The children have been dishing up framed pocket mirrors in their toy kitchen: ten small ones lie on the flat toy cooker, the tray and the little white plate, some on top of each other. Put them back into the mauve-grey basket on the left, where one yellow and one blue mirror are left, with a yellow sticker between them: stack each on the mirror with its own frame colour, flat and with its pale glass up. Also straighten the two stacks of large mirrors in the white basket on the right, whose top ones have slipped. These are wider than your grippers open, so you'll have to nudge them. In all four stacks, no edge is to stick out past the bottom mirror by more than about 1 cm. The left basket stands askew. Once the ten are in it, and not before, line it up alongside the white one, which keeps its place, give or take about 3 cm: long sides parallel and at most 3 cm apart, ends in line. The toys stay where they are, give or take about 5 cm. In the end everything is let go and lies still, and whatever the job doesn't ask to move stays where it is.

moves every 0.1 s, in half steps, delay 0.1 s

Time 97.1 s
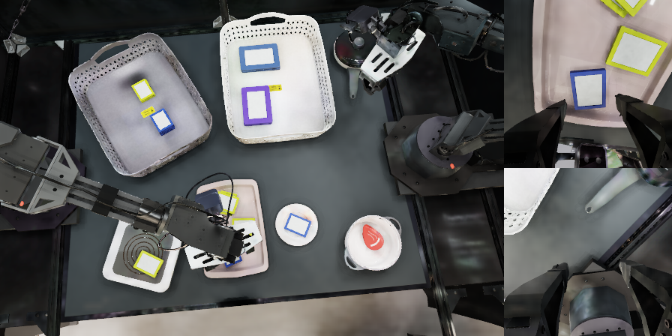C574 R569674351500600498571501570052 L488700260498600500592502539052

hold
L498506500
L498514502
L496526502
L492540503502498504500
L489538505501498506500
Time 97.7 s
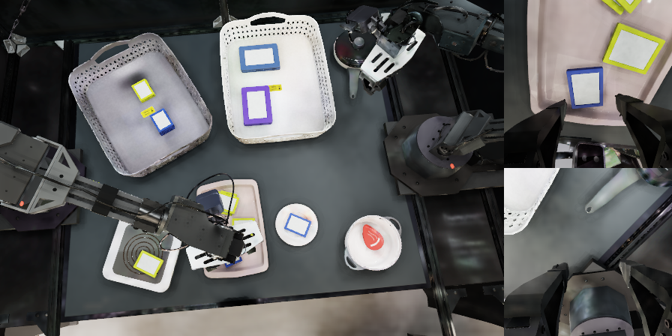C574 R569674351500600498571501570052 L489700260500600499592500539052

L485536505501498506500
L485532505501500506500
L487528505503500506500
L485526505503500508500
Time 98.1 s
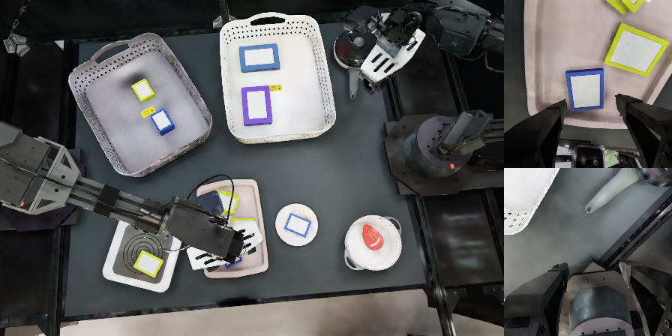C574 R569674351500600498571501570052 L489702260501600499592500540052

L485524505503500508500
L487524505501500506500
L492518503
L494512503
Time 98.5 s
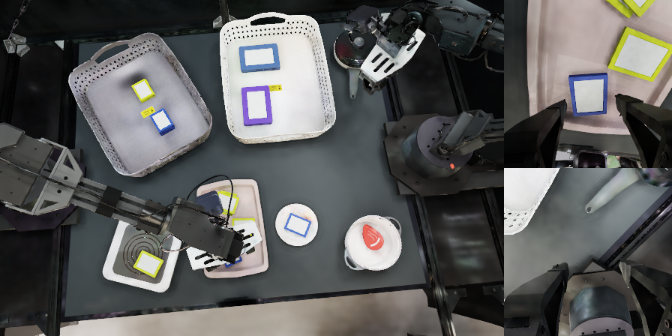C574 R569674351500600498571501570052 L488704260499600499592501540052

L496508504
L498506502
hold
hold
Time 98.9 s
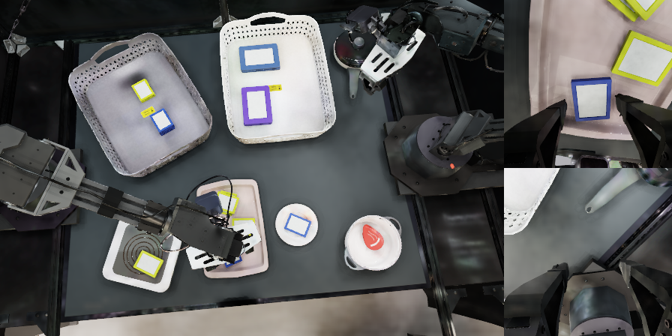C574 R569674351500600498571501570052 L487705260498600500592502540052

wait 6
L500500500500500500482
L500500500500500500482
L500500502500500500489
L500500502500500500494
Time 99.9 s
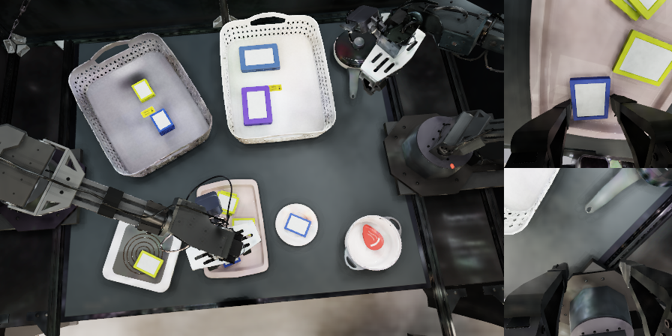C574 R569674351500600498571501570052 L487705260498600499592502540040

L500500502500500500494
L500500500502500500494
L502490500502500500504
L504482500
L499464510
